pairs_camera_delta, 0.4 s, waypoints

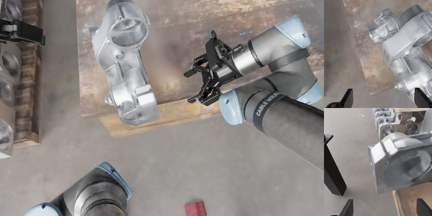R 75 -59 690, -72 35 60, -8 -90 43, 87. L -295 -146 491, 12 -7 99, 99 9 -12, 87. Camera 792, -7 -41 -91

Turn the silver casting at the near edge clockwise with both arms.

R: position x=-5 y=+5 z=+3 rotation rx=+0.4 ry=-1.6 rz=-1.0 | L: position x=-47 y=-70 z=+106 rotation rx=-1.2 ry=+2.7 rz=+2.0 grip=+1
